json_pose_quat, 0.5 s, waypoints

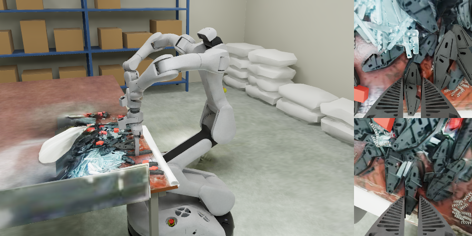R 195 -409 16, 0 0 -100, 38 -92 0, 32. L 277 22 17, 0 0 -100, -9 -100 0, 44. Base. Camera 636 1672 828, -32 -88 -34, -94 34 0
{"right": {"position": [0.195, -0.409, 0.016], "rotation": [0.001, -0.981, -0.194, 0.000], "gripper": 0.032}, "left": {"position": [0.277, 0.022, 0.017], "rotation": [0.002, -0.999, 0.046, -0.001], "gripper": 0.044}, "base": [0.000, 0.000, 0.000]}

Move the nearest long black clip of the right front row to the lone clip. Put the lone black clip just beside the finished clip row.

{"right": {"position": [0.196, -0.383, 0.067], "rotation": [0.006, -0.984, -0.179, 0.000], "gripper": 0.025}, "left": {"position": [0.279, 0.042, 0.063], "rotation": [0.001, -0.999, 0.043, -0.002], "gripper": 0.038}, "base": [0.000, 0.000, -0.001]}
